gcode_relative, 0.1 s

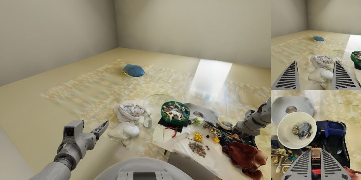R 504 -666 35, 26 -17 -95, -55 -84 0, 29. L 408 242 290, 93 -2 -36, -2 -100 0, 119. Base. Camera 38 26 737, 83 2 -56, 1 -100 -2

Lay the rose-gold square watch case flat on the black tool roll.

T1 G91 G1 X0.3 Y1.7 Z-0.7 A0.1 B0.0 C0.2 S25.7
